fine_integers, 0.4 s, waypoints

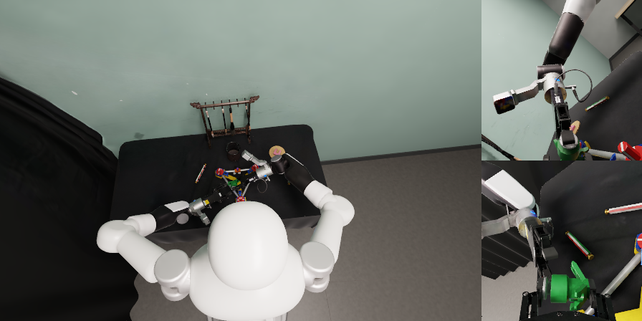R 413 30 132, -22 90 -38, 80 -6 -59, 57. L 386 74 135, 44 -90 3, -58 -31 -75, 48. Camera 0 -2 1267, 44 0 -90, -5 -100 -2
41332,2957,13176,-16898,-10470,-4134,5677,38633,7434,13512,11370,-17192,21101,4753

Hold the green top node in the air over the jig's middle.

41426,2947,13369,-16872,-10460,-4177,1634,40109,3892,13380,11375,-17167,21067,4818
